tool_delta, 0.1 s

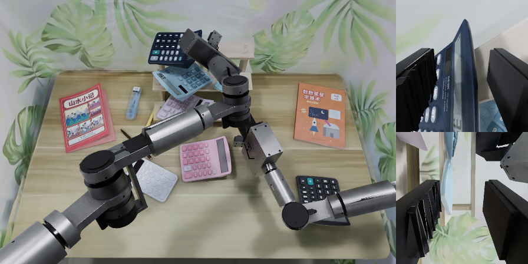R 119 646 395, -36 0 93, 1 -100 0, 36. L 3 569 572, -24 48 84, 77 62 -13, 42. Camera 779, 1 89 46, 100 -1 0

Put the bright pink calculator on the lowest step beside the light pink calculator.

R503493493507504491500 L510499480499499500499
